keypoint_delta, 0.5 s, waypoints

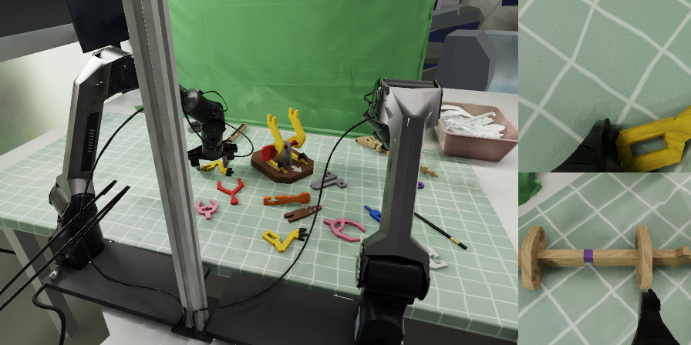R 415 467 837, 56 73 39, 56 1 -83, 33. L -145 518 868, -15 86 50, 95 -1 31, 74. Camera 531, 0 54 84, 100 0 0

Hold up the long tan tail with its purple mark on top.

R498508509505497498500497505 L500500500505499502496500499
